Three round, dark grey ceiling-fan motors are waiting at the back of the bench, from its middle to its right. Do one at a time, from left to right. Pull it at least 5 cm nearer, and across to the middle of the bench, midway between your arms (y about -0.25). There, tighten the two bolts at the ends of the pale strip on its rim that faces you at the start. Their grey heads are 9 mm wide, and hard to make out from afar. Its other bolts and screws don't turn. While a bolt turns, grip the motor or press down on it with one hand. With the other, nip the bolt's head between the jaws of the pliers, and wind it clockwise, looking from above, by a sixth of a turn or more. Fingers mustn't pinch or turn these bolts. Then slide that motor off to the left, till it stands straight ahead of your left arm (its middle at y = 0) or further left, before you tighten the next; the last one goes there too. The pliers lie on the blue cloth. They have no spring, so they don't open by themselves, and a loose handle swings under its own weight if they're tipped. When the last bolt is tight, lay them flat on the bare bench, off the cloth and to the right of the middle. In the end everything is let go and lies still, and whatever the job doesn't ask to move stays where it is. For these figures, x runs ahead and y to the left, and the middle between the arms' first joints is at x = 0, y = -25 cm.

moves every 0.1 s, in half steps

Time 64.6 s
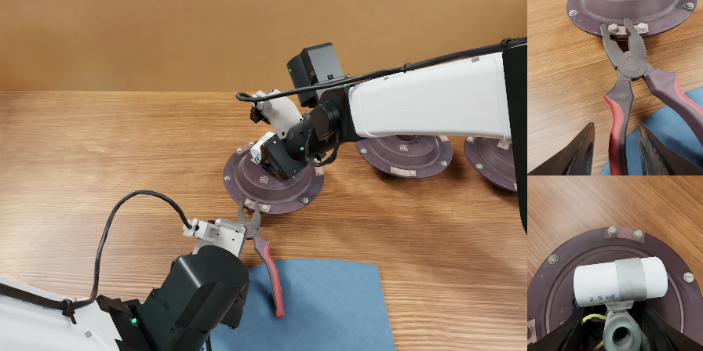C548 R501615362457580543568498573039 L484623317518559579596508472035

L499506496
R500500500500500500490 L500498494497502503510
L501490496497502503510
R500500500500500500504 L503468500500502500507
L508444506
L513442507500498494500
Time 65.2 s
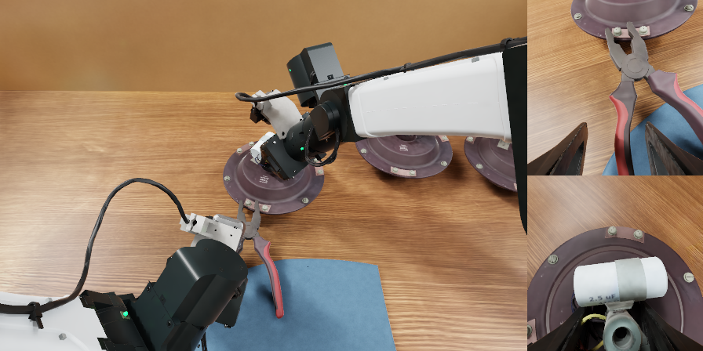C548 R501615362457580543568498573039 L483620316517561577595510471047

R500500500500500500490 L515448507499494493500
L525470512492480491519
R500500500500500500504 L534488515485466490519
L539502521482454487531
L535514522483448486523
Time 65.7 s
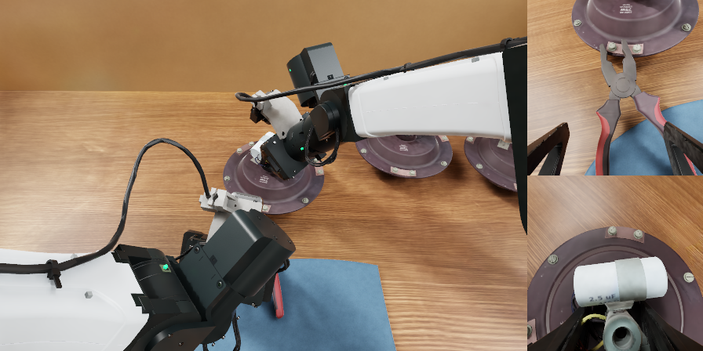C548 R501615362457580543568498573039 L489616318506569572598508484082

L524514516489456486516
R500500500500500500490 L517510512495466486506
L506506506499478490500
R500500500500500500504 L501506501499486496500
L497506500500492500500
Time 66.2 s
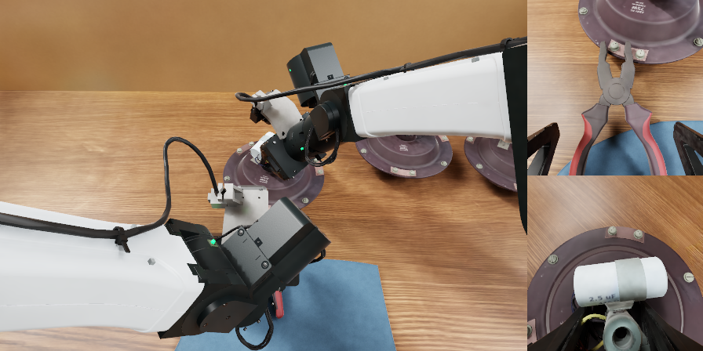C548 R501615362457580543568498573039 L492617320499572570600500501092

L497506500
R500500500500500500490 L499506501
R500500500500500500504 L500506500
L500504500
hold
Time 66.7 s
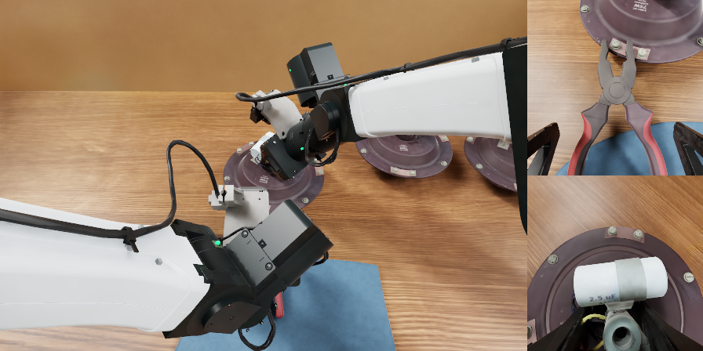C548 R501615362457580543568498573039 L492618320498572570600501503092

R500500500500500500490
hold
R500500500500500500504 L497514497
L497526494
L496536493
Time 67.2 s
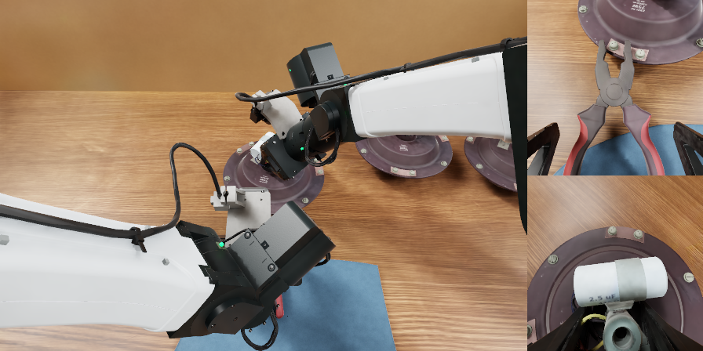C548 R501615362457580543568498573039 L493619321498571571600500503092

L489544488
R500500500500500500490 L483548488494500506500
L483548488496500507500
R500500500500500500504 L487534493
L487524493
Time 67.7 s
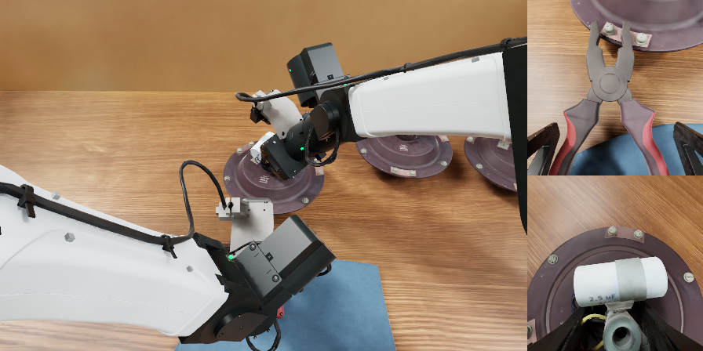C548 R501615362457580543568498573039 L494624321497571570600501503092

L487516493
R500500500500500500490 L487514493
R500500500500500500504 L490514493
L489514491
L489512491
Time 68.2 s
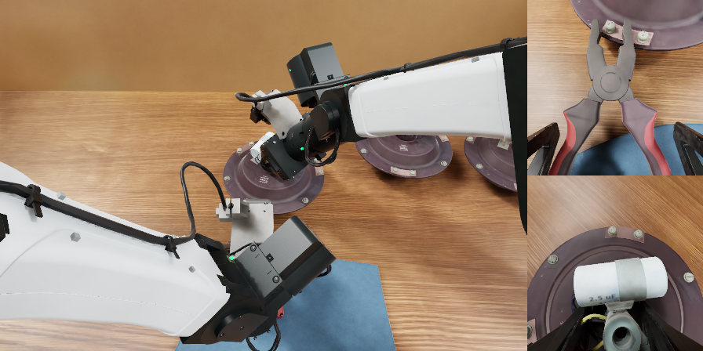C548 R501615362457580543568498573039 L493625321497571570600501503092

R500500500500500500490 L489512491
L492510494
R500500500500500500504 L497504497
hold
L499502499499502499463
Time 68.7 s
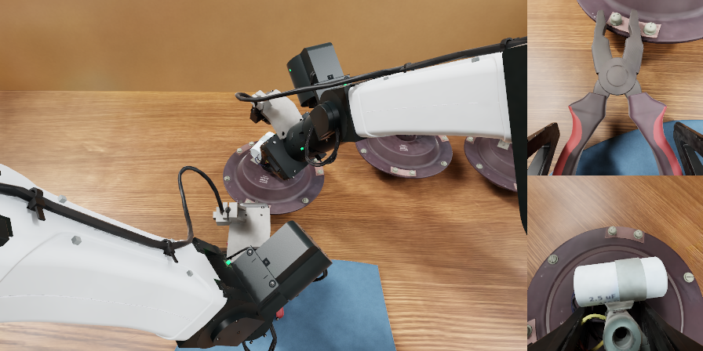C548 R501615362457580543568498573039 L492626320496571570600502503084

L499502499499502499463
L501502499497502500482
R500500500500500500490 L500502497497502500489
R500500500500500500504 L501502499497502500489
L501502499497502500489
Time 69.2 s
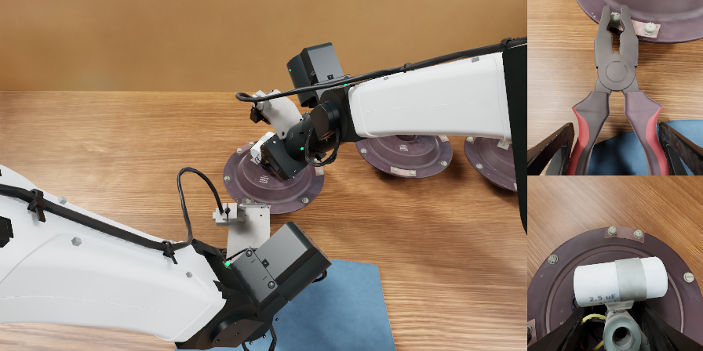C548 R501615362457580543568498573039 L492626320497571570600501503068

R500500500500500500490 L501502499
hold
R500500500500500500504
hold
L499492499489502500504
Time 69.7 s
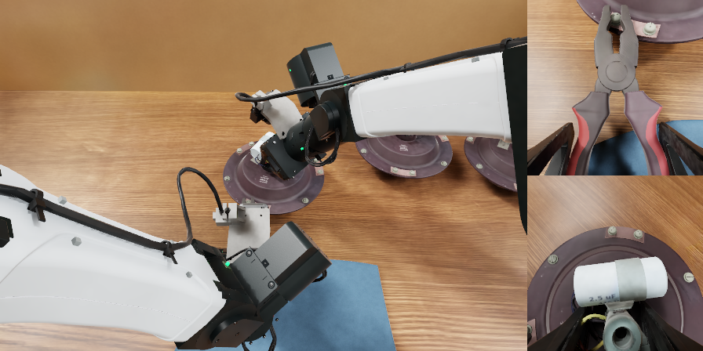C548 R501615362457580543568498573039 L492626320497572570600502503069

R500500500500500500490 L497484497477500500500
L494474500473508498500
R500500500500500500504 L492468500475516494500
L480468505480532494500
L470468509483544497500
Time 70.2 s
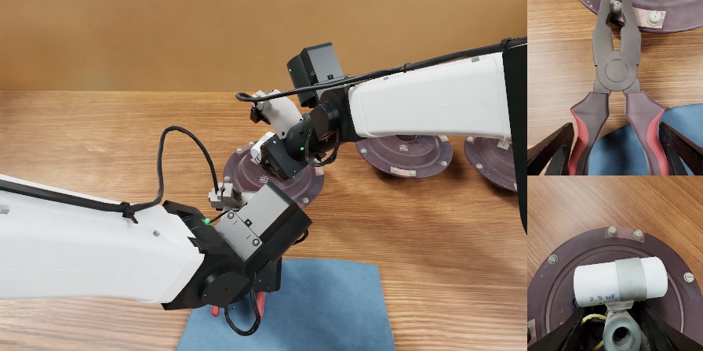C548 R501615362457580543568498573039 L490624319504584553600501491069

R500500500500500500490 L457472513489560500500
L451474522496570501500
R500500500500500500504 L450476529503580500500
L451478536508584500500
L457478544510588499500
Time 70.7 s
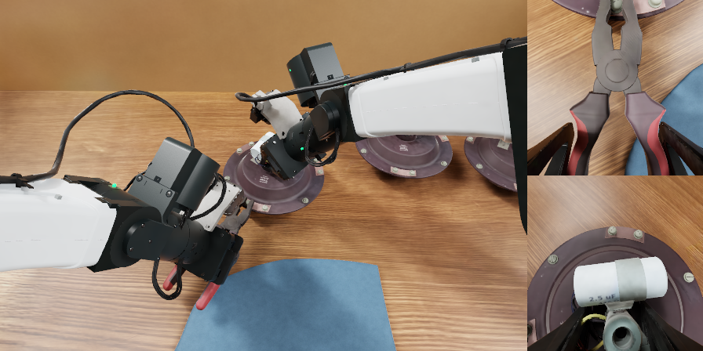C548 R501615362457580543568498573039 L479623322528588538584496446069

L461478552511590497500
R500500500500500500490 L471476556511588497500
L478478560513586496500
R500500500500500500504 L486478561516578496500
L493480559517572495500
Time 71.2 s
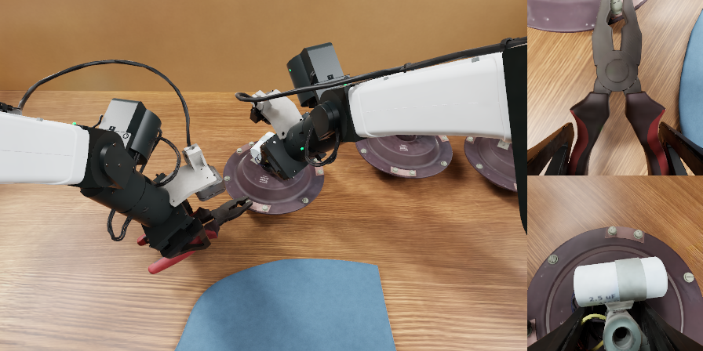C548 R501615362457580543568498573039 L471622330544589516548493413069

L500486550517560492500
L505490543519550488500
R500500500500500500490 L509498527517536483500
L511502517516526479500
R500500500500500500504 L513498510510518482500
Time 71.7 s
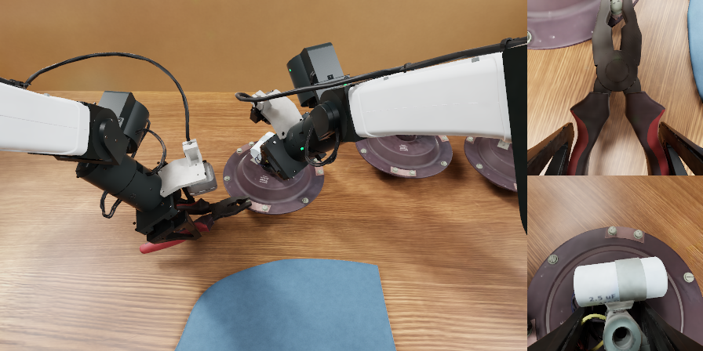C548 R501615362457580543568498573039 L469624335551585511526496404069

L513496504506512486500
L513494502504508490500
R500500500500500500490 L514494500503508492500
L513494502503506492500
R500500500500500500504 L513494502503506492500
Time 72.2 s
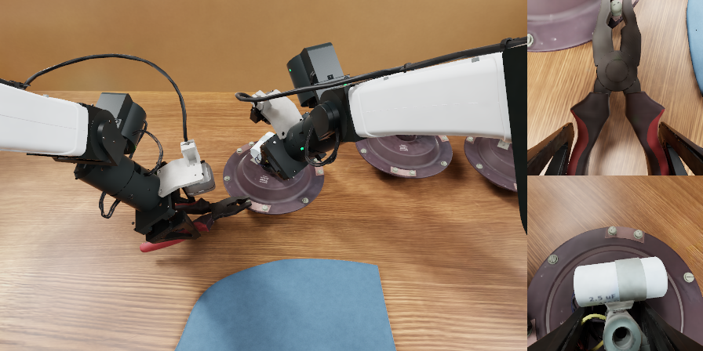C548 R501615362457580543568498573039 L469624336553584511525497403069

L514494500503506492500
L513494499502506493500
R500500500500500500490 L510494499503504494500
L508494500
R500500500500500500504 L510494499
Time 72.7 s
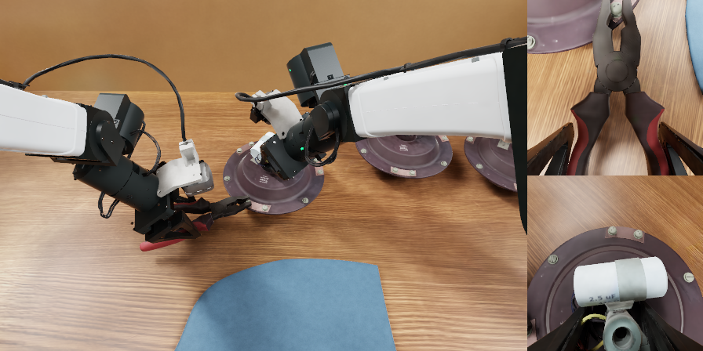C548 R501615362457580543568498573039 L469624336554583511524497403069

L510494499
L504502499500500492500
L500510500502500487500
R500500500500500500490 L503518500505500479500
L504522499505498473500
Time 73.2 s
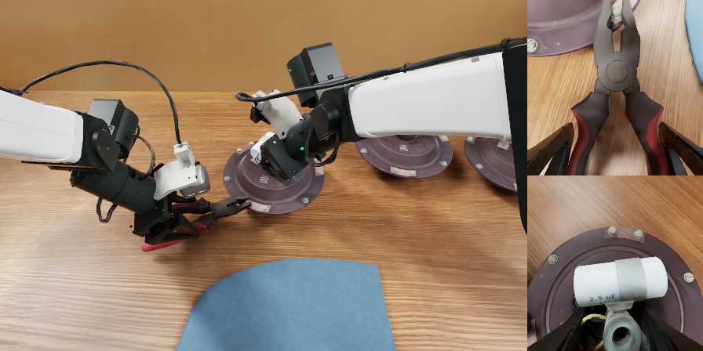C548 R501615362457580543568498573039 L469625337560579514522500402069

R500500500500500500504 L504522496502496473500
L504522493498496474500
L503518492493496484508
L500514492492494494500
R500500500500500500490 L493512496491492505500
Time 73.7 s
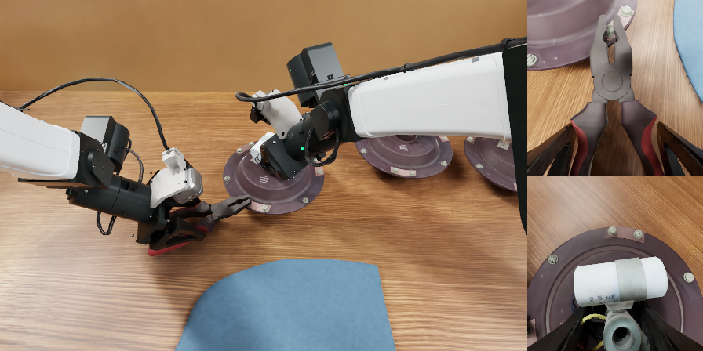C548 R501615362457580543568498573039 L472625336573567515520500402065

L484516498490490515500
R500500500500500500504 L484516498490490515500
L484516501493490515500
L484516501493490515500
L484516501493490515500
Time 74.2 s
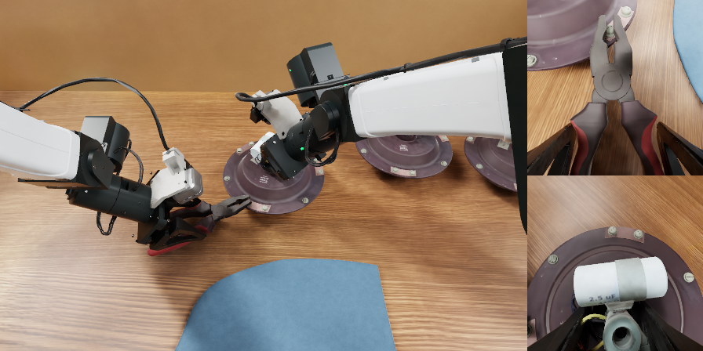C548 R501615362457580543568498573039 L472625336573567515520500402065

R500500500500500500490 L484516501491490517500
L483514503493492515500
R500500500500500500504 L483512505494492514500
L484508510500492511500
L487504512501494510500
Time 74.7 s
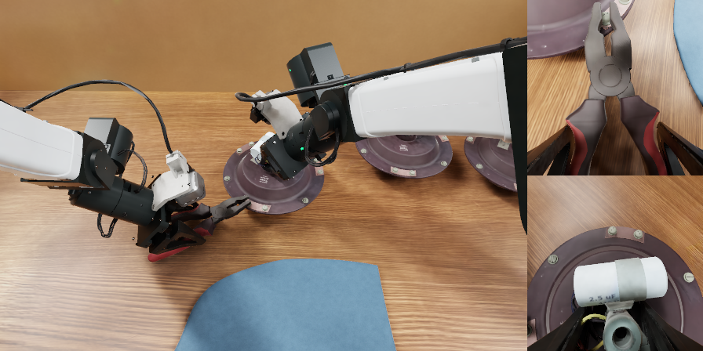C548 R501615362457580543568498573039 L471627335570570513522496402065

R500500500500500500490 L489502508501496507500
L490502510503498506500
R500500500500500500504 L490500510
L493500510
L494498508
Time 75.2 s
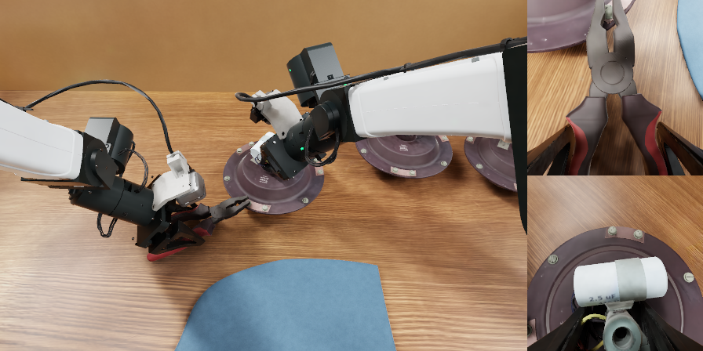C548 R501615362457580543568498573039 L471628335568572513523496403065

R500500500500500500490 L497498508
L498498507
R500500500500500500504 L500496506
L501496504
L501496501
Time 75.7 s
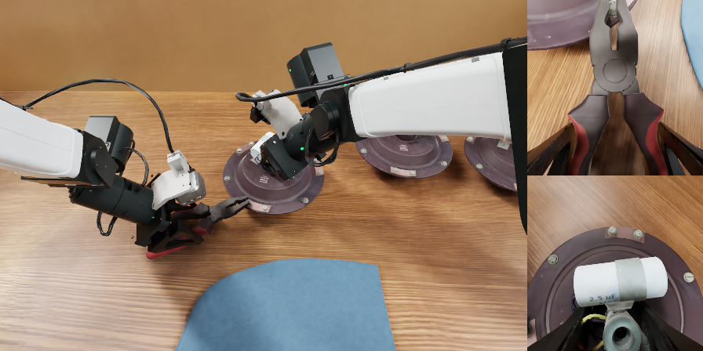C548 R501615362457580543568498573039 L470628336567573514523497403065

R500500500500500500490 L501496501
L503496500
R500500500500500500504 L503496500
hold
hold
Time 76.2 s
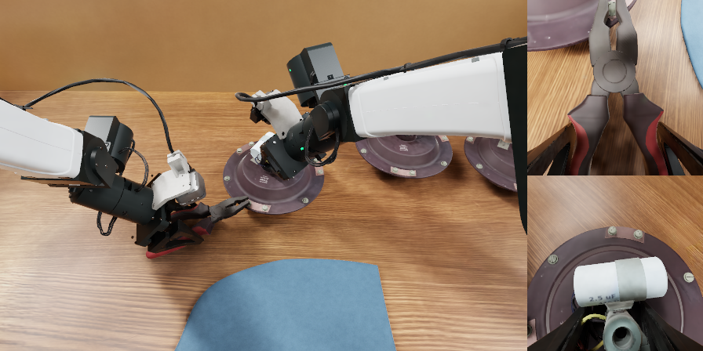C548 R501615362457580543568498573039 L470628336567573514523497403065

R500500500500500500490
R500500500500500500504 L501498501500500497474
L503498500500500497474
L501498499500500497485
R500500500500500500490 L501498499499500499485
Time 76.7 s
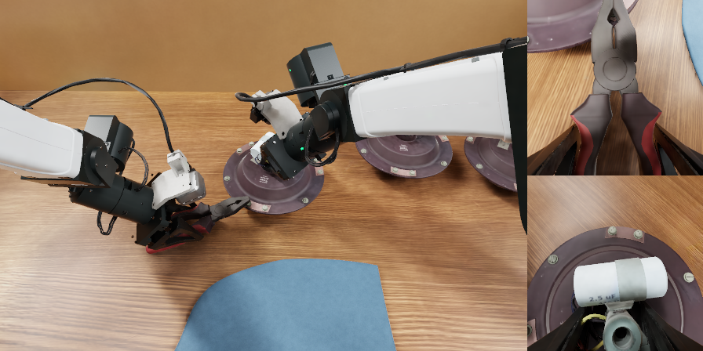C548 R501615362457580543568498573039 L470628336567573514523498403056

L503498497499500499485
R500500500500500500504
hold
hold
hold
R500500500500500500490
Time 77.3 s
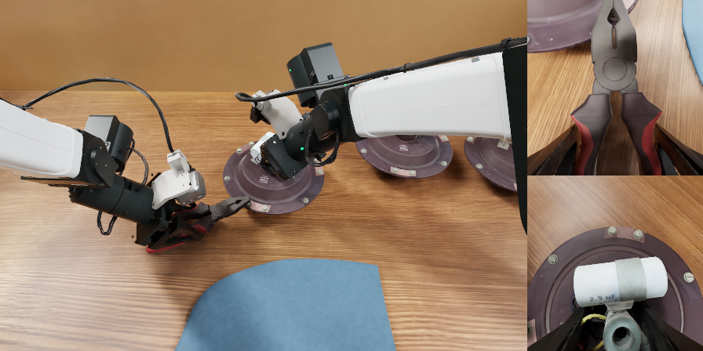C548 R501615362457580543568498573039 L470628336567573514523498403056

hold
R500500500500500500504
hold
hold
L500492497
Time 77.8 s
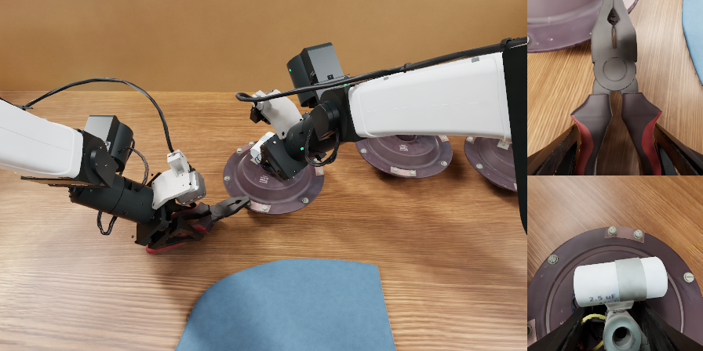C548 R501615362457580543568498573039 L470628336567573514523498403056

R500500500500500500490 L499484499
R500500500500500500514 L499468493497496503490
R500500500500500500509 L497454491497492506490
R500498503500500500521 L505444479497474508490
R499496504503500500514 L512446463494458511490
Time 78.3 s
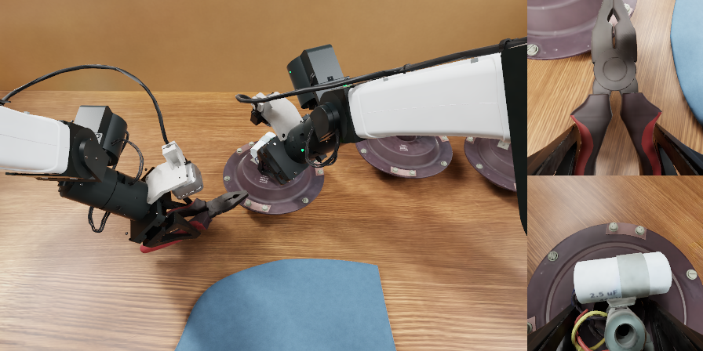C548 R501616361457580542568498573058 L470620333565574517529496404056

R503488500503502500518 L531468428484434512490
R507480496503504500511 L543488409474412514490
R519462485503508500505 L550504405469394514490
R529442475503514500500 L547508416467378515490
R540416470506520500500 L545508440471364516490
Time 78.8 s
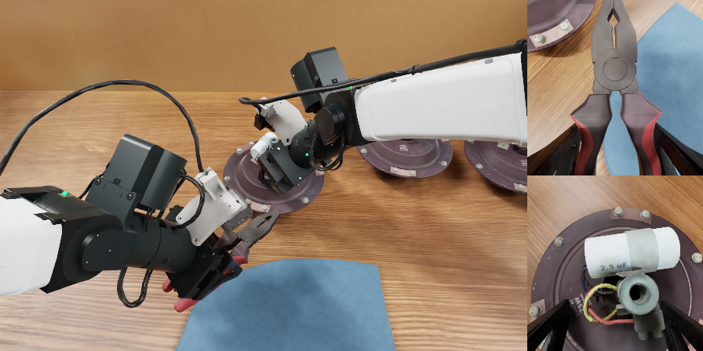C548 R504615356460583539569500572072 L487615310548582530564490424056

R544390474510524502500 L539506457477356519490
R538388488515520505500 L539504480487354521490
R531400498518514507500 L555488508504356518490
R543418489514510506500 L550494529517376512490
R560426476510508504500 L539508538523396506490
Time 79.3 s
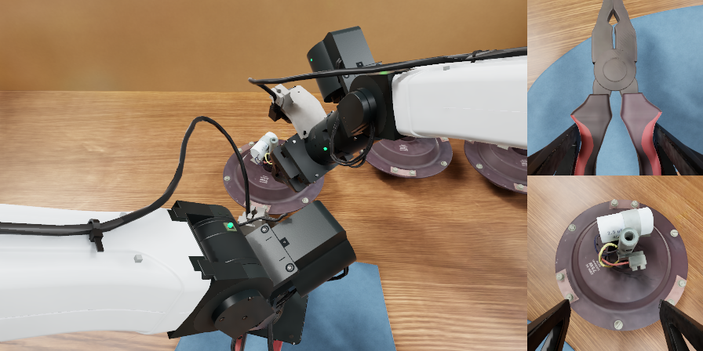C548 R511605349464584541574499567072 L501619298510594532598496482056

R590418478511506506500 L513524537523426503490
R605410482515502507500 L499534537523450506490
R623422495517498509500 L495528532523470506490
R631436504515494507500 L494520531523482506490
R640452513514490506500 L491508528521490507490
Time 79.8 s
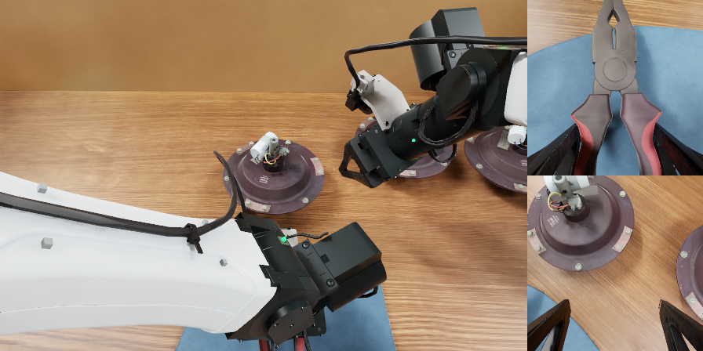C548 R537599345466584541579502562072 L504625299503594535600494507056

R641456517515486507500 L484506524520494512490
R641452528520482506500 L480506522517494514490
R641450539523480506500 L480506522517496514490
R642452544523480503500 L480506522517496514490
R645454544524480502500 L480506522517496514490
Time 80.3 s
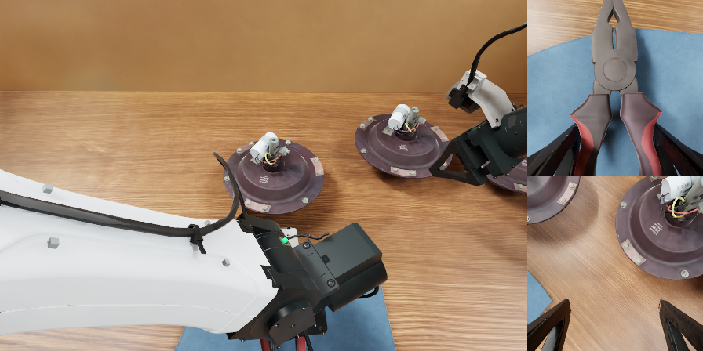C548 R570599346461585537578508563072 L504625300502593536600495508056

R631454544527482499500 L483502519518496513490
R618456542527482499500 L486498517515496510490
R586456534526484498500 L488496514513498507490
R564458532524488496500 L490498513510498504490
R535458525521490496500 L493500507506498503490
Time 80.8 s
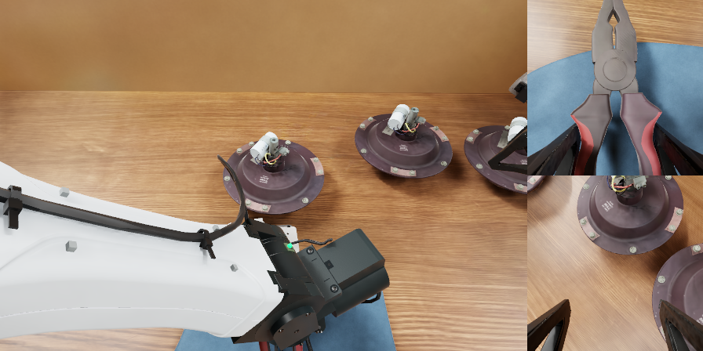C548 R589599349458583538573506568072 L503625302498591542600498509056

R521460522518494496500 L493502501
R515462519517496497500 L494502500
R514462517516500499500 L496502499
R514464517516500499500 L497502497
R514464517516502499500
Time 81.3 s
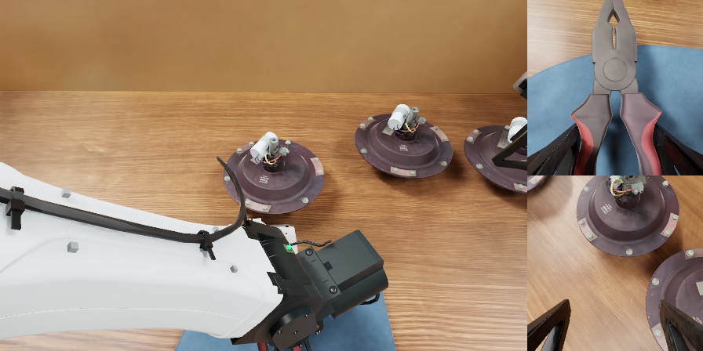C548 R590598350458582539572504570072 L502625303497590543600499509056

R511470514511502500500
R505476509507500499500
R503482506506500497500
R501492501
R500496497
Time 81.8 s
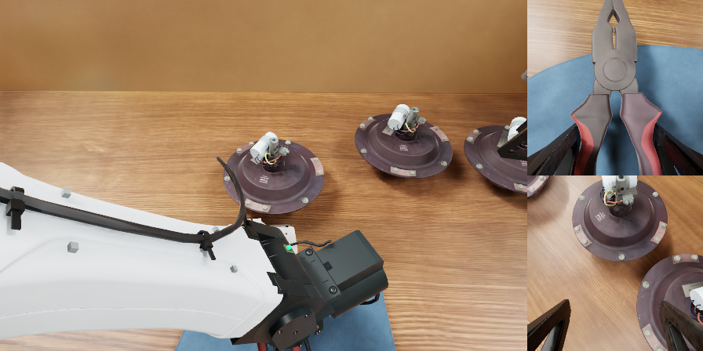C548 R591595352458580542572501570072 L502625302497590543600499509056

R499494499
R500496497
R500496497
R499496499
R499496499
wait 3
R500504497
R500504497
R500504497
R499504499
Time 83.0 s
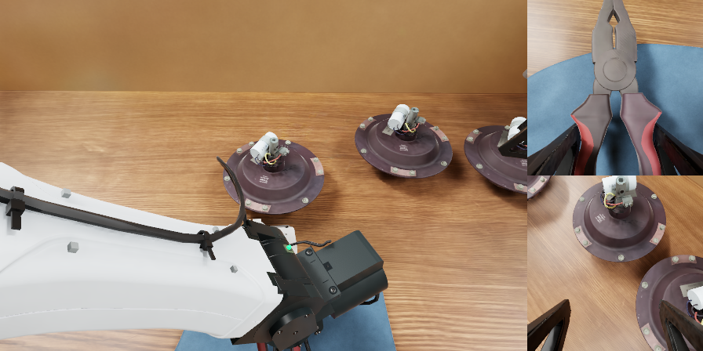C548 R591594352458580543572500570072 L502625302497590543600499509056

hold
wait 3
L500508500
L501516501
L501526501501500499490
L504532501504500499490
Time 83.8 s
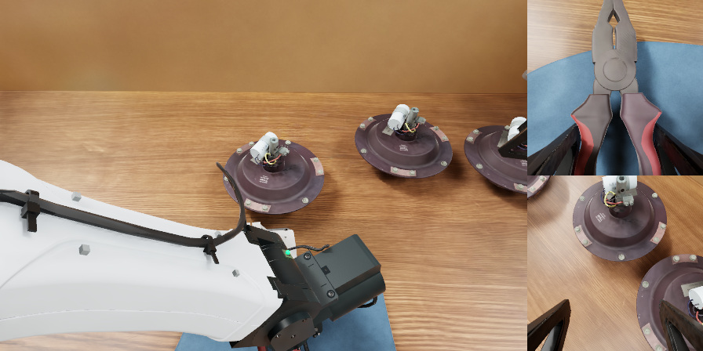C548 R591594352458580543572501569072 L502628302498590543600498509056

L501526501
L501518501
L503508503503500500505
L504502504
L503502503
